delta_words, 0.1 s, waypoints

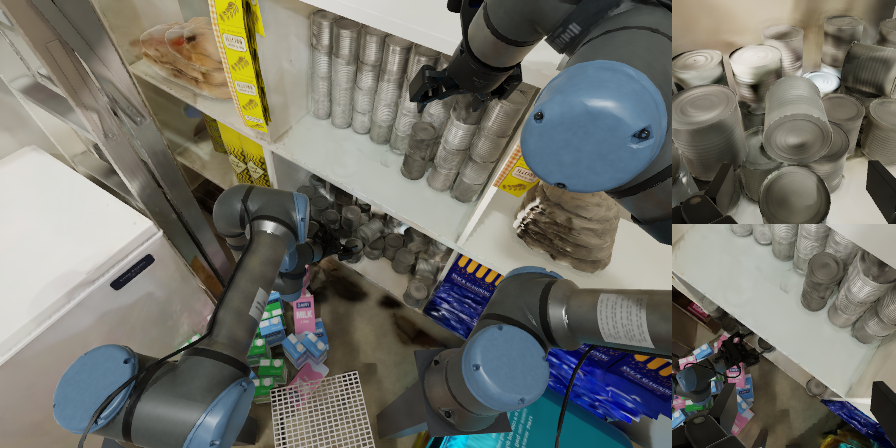R 198 344 486, 0 88 48, 100 -3 5, 88. L 87 1064 681, 70 44 56, 61 2 -79, 88. Camera 767, 3 82 57, 100 -4 0

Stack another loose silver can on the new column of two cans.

R open 1 L left 4 down 52 near 5 tipaway 1 ccw 6 tipright 1
